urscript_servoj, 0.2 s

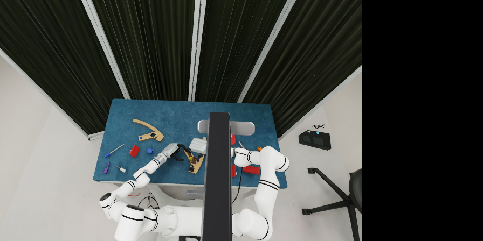R joints 74 -73 -1 -87 -101 33 22, 375 -22 124, -26 11 -96, 40 92 0, 43, tips -10 70 133, -8 134 140, -15 90 84, -33 89 79, -52 94 76. L joints -14 -113 -48 -76 -24 -11 117, 385 41 77, -21 -84 -50, 97 -24 0, 54, tips -7 57 137, -6 130 145, 5 84 86, 23 85 82, 42 91 79. Camera -11 51 1268, 48 1 -88, 4 -100 1
servoj([1.2944, -1.2811, -0.0162, -1.5106, -1.7544, 0.5709, 0.3759]) # right
rq_move(148) # right
set_thumb([-0.010, 0.070, 0.133]) # right
set_index([-0.008, 0.134, 0.140]) # right
set_middle([-0.015, 0.090, 0.084]) # right
set_ring([-0.033, 0.089, 0.079]) # right
set_little([-0.052, 0.094, 0.076]) # right
servoj([-0.2366, -1.9638, -0.8410, -1.3227, -0.4243, -0.1929, 2.0420]) # left
rq_move(121) # left
set_thumb([-0.007, 0.057, 0.137]) # left
set_index([-0.006, 0.130, 0.145]) # left
set_middle([0.005, 0.084, 0.086]) # left
set_ring([0.023, 0.085, 0.082]) # left
set_little([0.042, 0.091, 0.079]) # left

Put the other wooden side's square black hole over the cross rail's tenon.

servoj([1.2943, -1.2806, -0.0221, -1.5082, -1.7543, 0.5607, 0.3740]) # right
rq_move(132) # right
servoj([-0.2484, -1.8946, -0.8715, -1.3871, -0.4451, -0.1059, 2.0214]) # left
rq_move(98) # left
set_middle([0.006, 0.084, 0.087]) # left
